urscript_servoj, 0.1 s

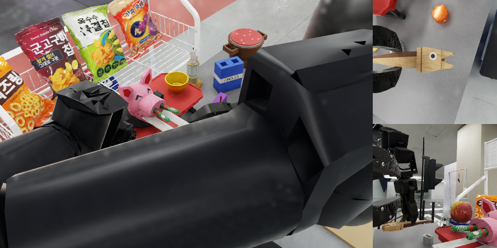R joints 33 -19 10 -125 -92 37 12, 287 32 217, 58 82 4, 5 2 -100, 39. L joints -98 59 -128 -123 -35 2 -61, 381 229 92, 23 7 -97, -24 97 1, 30. Camera -13 426 726, 44 -55 -71, -78 -62 0
servoj([0.5809, -0.3361, 0.1819, -2.1800, -1.6104, 0.6412, 0.2179]) # right
rq_move(149) # right
servoj([-1.7163, 1.0349, -2.2303, -2.1430, -0.6090, 0.0324, -1.0577]) # left
rq_move(174) # left

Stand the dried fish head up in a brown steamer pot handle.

servoj([0.5803, -0.3739, 0.2094, -2.1847, -1.6222, 0.5931, 0.2215]) # right
rq_move(146) # right
servoj([-1.7261, 0.9750, -2.1211, -2.2567, -0.5525, 0.1425, -1.1982]) # left
rq_move(255) # left
